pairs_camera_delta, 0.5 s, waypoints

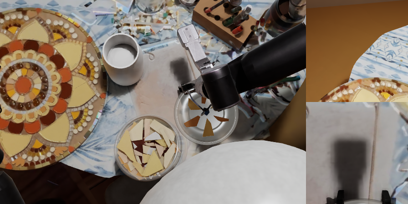R 112 -51 1026, -10 -9 99, 93 -37 6, 52. L -403 -71 864, -34 -62 71, 90 -43 6, 69. Camera 1019, 0 -16 -99

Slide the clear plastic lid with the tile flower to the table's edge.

R: position x=+3 y=+6 z=+0 rotation rx=-0.2 ry=+0.0 rz=-0.1 grip=+1 | L: grip=+1
